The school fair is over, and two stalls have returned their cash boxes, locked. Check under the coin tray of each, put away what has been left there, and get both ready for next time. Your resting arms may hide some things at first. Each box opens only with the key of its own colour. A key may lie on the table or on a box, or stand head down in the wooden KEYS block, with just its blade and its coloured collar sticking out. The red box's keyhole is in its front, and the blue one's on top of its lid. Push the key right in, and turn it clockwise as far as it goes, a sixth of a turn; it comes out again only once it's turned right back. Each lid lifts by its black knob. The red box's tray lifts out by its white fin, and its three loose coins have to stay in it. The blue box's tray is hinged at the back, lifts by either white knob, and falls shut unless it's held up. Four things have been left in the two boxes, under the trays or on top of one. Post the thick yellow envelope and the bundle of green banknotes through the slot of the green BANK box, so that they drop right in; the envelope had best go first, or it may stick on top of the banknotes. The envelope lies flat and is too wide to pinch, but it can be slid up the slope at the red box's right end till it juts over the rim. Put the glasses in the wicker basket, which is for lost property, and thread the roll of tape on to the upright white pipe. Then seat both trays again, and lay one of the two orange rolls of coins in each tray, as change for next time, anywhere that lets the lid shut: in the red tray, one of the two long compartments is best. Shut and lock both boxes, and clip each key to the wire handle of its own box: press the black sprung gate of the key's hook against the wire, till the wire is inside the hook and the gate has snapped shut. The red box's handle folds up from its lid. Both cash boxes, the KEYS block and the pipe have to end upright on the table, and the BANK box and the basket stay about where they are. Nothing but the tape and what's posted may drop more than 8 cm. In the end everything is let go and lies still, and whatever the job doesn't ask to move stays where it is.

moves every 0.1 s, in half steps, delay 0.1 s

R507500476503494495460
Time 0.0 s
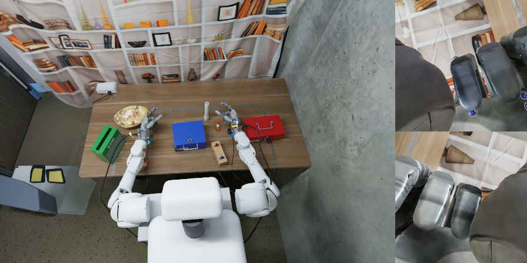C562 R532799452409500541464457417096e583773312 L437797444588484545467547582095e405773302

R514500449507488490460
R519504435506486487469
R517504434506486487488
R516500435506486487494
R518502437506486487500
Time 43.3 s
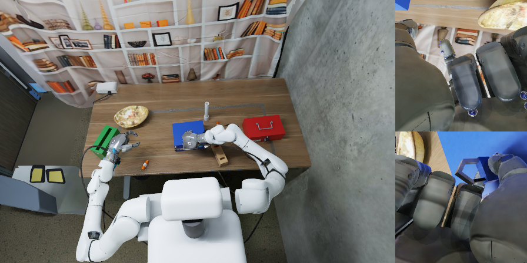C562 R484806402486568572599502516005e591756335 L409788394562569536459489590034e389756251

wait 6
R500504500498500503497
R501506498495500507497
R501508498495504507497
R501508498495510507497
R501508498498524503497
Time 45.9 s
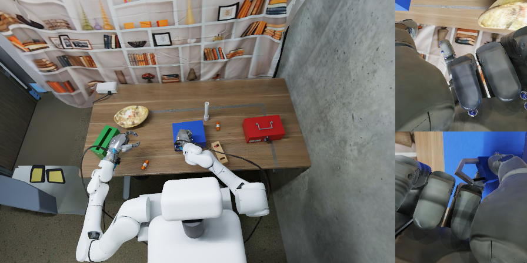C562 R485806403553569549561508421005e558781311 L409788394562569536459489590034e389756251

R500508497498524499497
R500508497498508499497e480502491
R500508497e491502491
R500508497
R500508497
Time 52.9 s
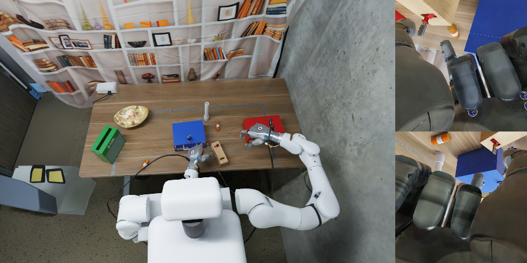C562 R564782387465593503544520413034e621731286 L517809385563571531453503588037e428782274

L538500544
L531502539
L520502527500498503500
L518506520
L517510517
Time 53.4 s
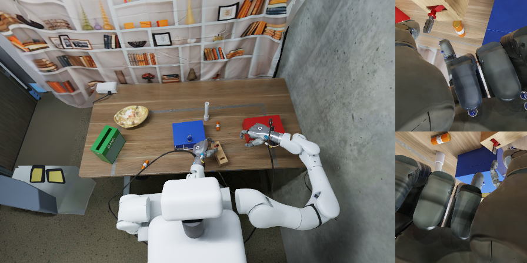C562 R564782387465593503544520413034e621731286 L524810393562571532452502588031e436783280

L514510515
L508506510
L506506509
L507508507
L509508509
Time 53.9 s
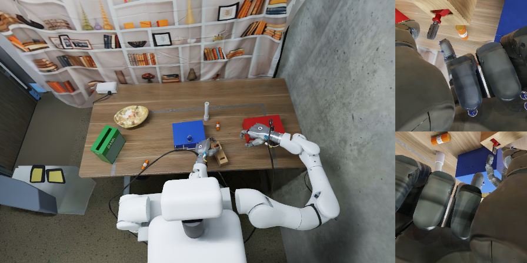C562 R564782387465593503544520413034e621731286 L527813395562571532452502588031e439783282

L508508510
L506506509
L500504507
L497500505
L497498505
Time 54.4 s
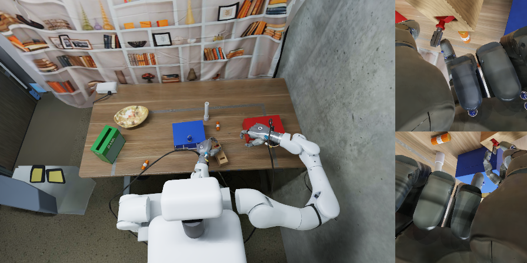C562 R564782387465593503544520413034e621731286 L529814396562571532452502588031e441783283

L497498505
L497498505
L498498503
hold
hold
L499500502500500500470
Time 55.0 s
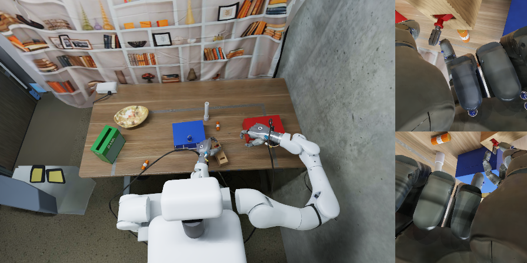C562 R564782387465593503544520413034e621731286 L529814396562571533452502588031e441783283

L499500502500500500470
L500500500500500500495
hold
hold
hold
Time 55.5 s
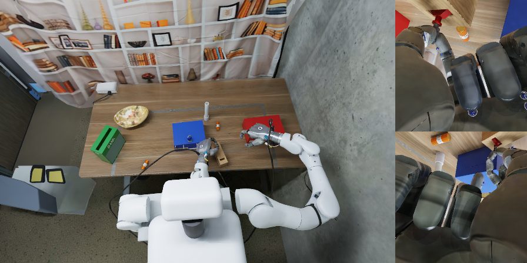C562 R564782387465593503544520413034e621731286 L529814396562571533452501588000e441783284

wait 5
L500472500
L500444500
L503420502
L503418502
L503420502
L503420502
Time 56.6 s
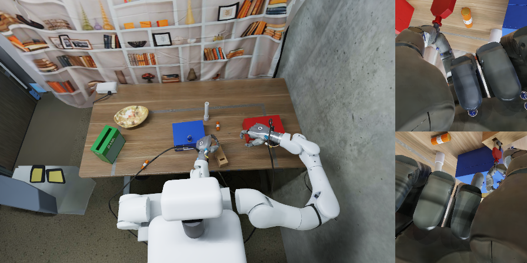C562 R564782387465593503544520413034e621731286 L528799396562572532452502588000e441783287

L503448502
L506474502e507500497
L502496501e505500489
hold
hold
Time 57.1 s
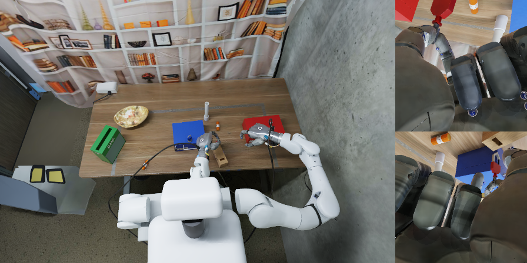C562 R564782387465593503544520413034e621731286 L529793396562571533452501588000e441783289

hold
hold
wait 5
R478496497492506511505 L486500492495508489500
R454492492484512523505 L472500488491514479500
R443498484479512527500 L448498490491512474500
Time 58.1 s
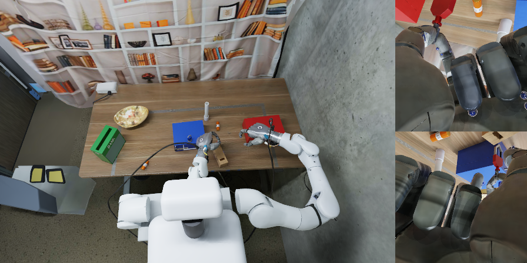C562 R561780388459591502540520411036e621731285 L529793395567569528457506590000e438783287

R441498483478512528500 L443492494492512473500
R441498483478512528500e494520481 L440490495495510472500
R441498483478512528500e492522480 L436488497495508472500
R440494485479512529500 L436486497495506472500
R439492486480512528500 L435486498495506472500
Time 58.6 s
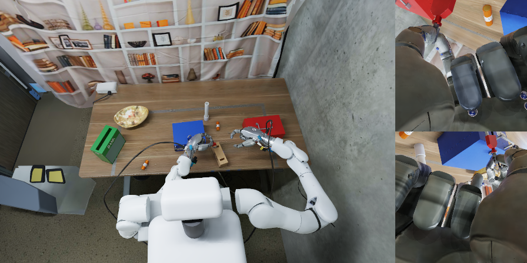C562 R546778385434575492523510403037e620735280 L517790391587547513473524593000e423781275

R441496483479512529500 L439482496496504470500
R441494483479512529500 L439482496498502472500
R440496485479512529500 L442484496498500472500
R438494483479510529500 L445482495499500470500
R438494483479510529500 L449480493497498469500
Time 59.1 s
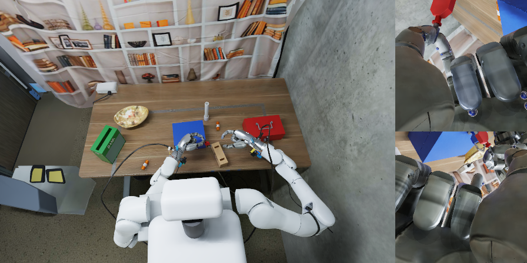C562 R532776382416554489511496401037e618738276 L505783390597521509485531594000e417779265

R440492485479512529500 L453480494497496469500
R462496488487508518500 L471490496500496483500
R465496490490506515500 L479492495500496486500
R465494495488508516500 L483484493499496480500
R461494490487506518500 L482486495498496482500
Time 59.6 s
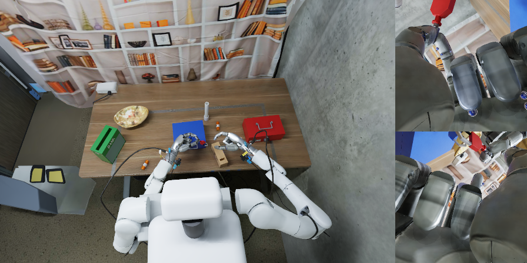C562 R521774380407536490505485401037e616742274 L497778388599501512489534593000e418777259

R476496493492504511500 L490496498500496490500
R482498495494504508500 L495496497500496493500
R482496497494504508500 L498494496500496490500
R481496496493504510500 L498494496498496489500
R484496498494504508500 L498496496499496492500
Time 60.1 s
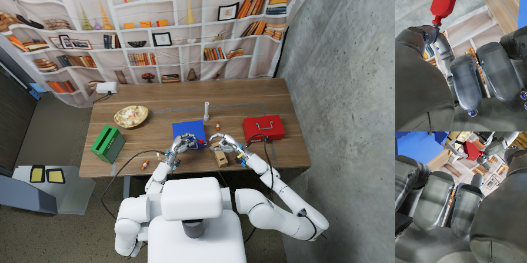C562 R516773379404527492503479402037e614744272 L495776388599492515488535593000e421777256

R485498497494504508500 L499496494500498493500
R485498497495502507500 L499496494500498490500
R483498496495502507500 L501496496499498492500
R491498499497502505500e491512491 L501500496
R496498499e493508493
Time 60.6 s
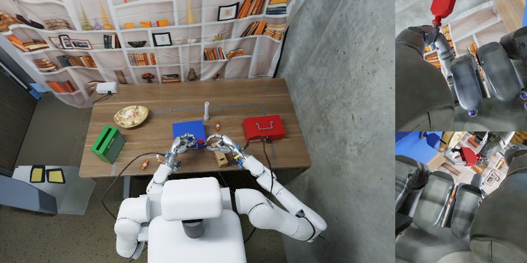C562 R513773378402521493502475403037e613746272 L495775387598487517489536593000e423777255

hold
hold
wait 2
R491514516500502503500
R481526533501502506500
R476532537498502506500
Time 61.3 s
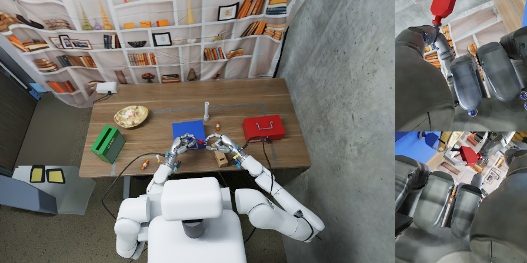C562 R511775381402519494501475403038e611750273 L495775387598486517489536593000e423777255

R477528533
R483520520500500503500
R484514513
R480512508
R480510508499500502500
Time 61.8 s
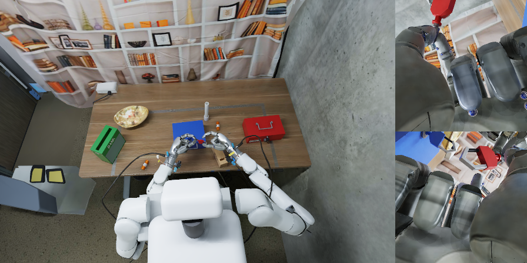C562 R506779386402517494502476403038e607757278 L495775387598486517489536593000e423777255

R489506505
R492506501
R489504502
R486504500
R486502500
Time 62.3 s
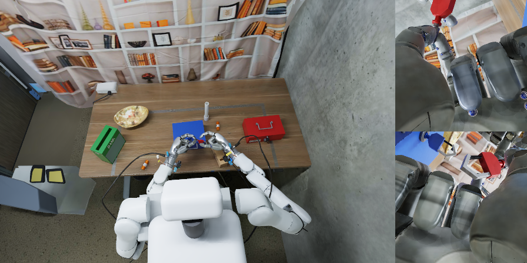C562 R503781387402516494502475403038e605759280 L495775387598486517489536593000e423777255

R487502498
R493500500
hold
hold
hold
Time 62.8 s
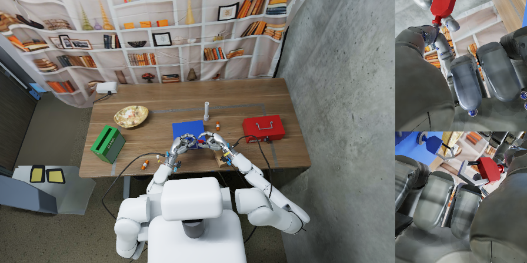C562 R501781386402516494502475403038e604760280 L495775387598486517489536593000e423777255

R500500500499502502461
R500500500499500502461
R500502500500500500490
hold
hold
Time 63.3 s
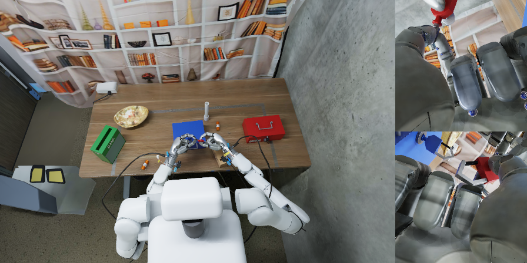C562 R501780387401516494502475403006e604760280 L495775387598486517489536593000e423777255

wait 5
L502500501501500498540
L502500501501500498540
L502500501500500500525
R500496500
hold
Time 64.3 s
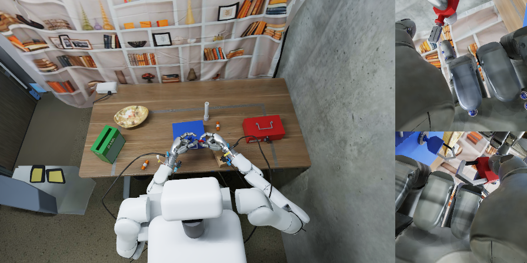C562 R501781387401516494501475403006e605760280 L495775387597486517489536593037e423777254

hold
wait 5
R524496504 L472504495
R547494509 L446508489
R561504507501504498497 L441518500508498510500
R562514502502510497497 L451524510515500518500
